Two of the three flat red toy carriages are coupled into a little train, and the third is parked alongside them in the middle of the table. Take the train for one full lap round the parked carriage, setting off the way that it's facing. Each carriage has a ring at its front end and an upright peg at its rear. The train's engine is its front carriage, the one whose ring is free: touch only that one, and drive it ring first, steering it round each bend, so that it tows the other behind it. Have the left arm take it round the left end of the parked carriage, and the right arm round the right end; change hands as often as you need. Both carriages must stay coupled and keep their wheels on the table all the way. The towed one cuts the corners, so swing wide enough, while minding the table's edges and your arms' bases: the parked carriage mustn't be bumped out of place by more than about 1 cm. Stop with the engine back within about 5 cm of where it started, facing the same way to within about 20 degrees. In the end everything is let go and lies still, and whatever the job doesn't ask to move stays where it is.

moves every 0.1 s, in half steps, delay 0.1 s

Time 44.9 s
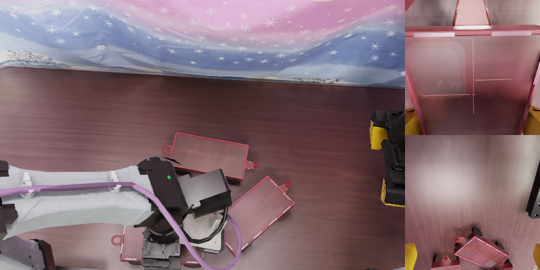C564 R571668313488597481494481402093 L483700295499600494495494400074

R499498490 L493500507502494500500
R497498490 L495500507
R497498490 L494500505
R499498490 L494500505
R499498490 L494500505
R499498490 L494500505
R497498490 L495500507
R497498490 L495500507
R497498490 L494500505
R499498490 L494500505
R499498490 L494500505
R499498490 L496500504
R497498490 L498500502502496500514
R497498490 L500498500
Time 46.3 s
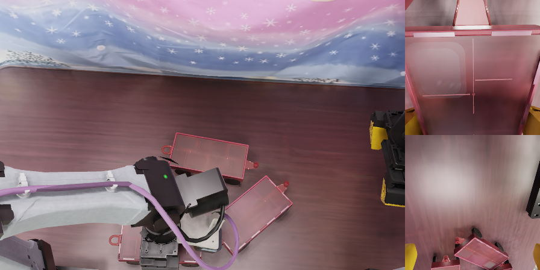C564 R571668313488597481494481402093 L482700295498600494496494400076

R499498490 L504494504502498498500
R499498490 L511490507504498496495
R499498490 L511486509503496494507
R497498490 L511484509505498493509
R497498490 L511476509507496491507
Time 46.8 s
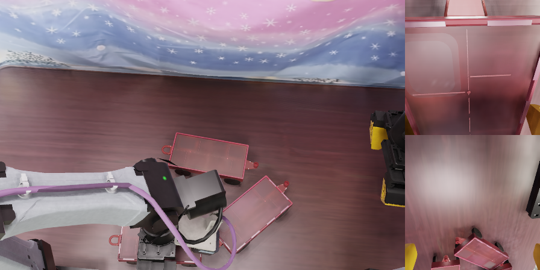C564 R571668313488597481494481402093 L481701295497600493496493400090

R497498490 L509470509507498489500
R499498490 L509458511511496485500
R499498490 L505448512510496483500
R499498490 L497436508512496481500
R497498490 L488430505512496483500
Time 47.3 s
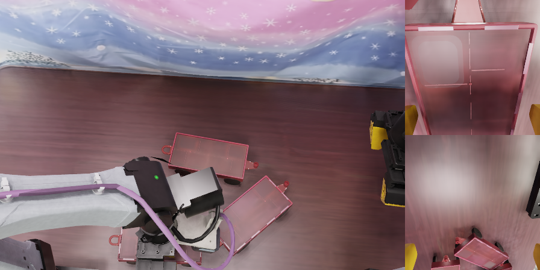C564 R571668313488597481494481402093 L482697295504600496495496400093

R497498490 L472420503507494491500
R499498490 L458414502502490502500
R499498490 L442400522498474504500
R499498490 L436382540498458500500
R497498490 L425388560499442494500
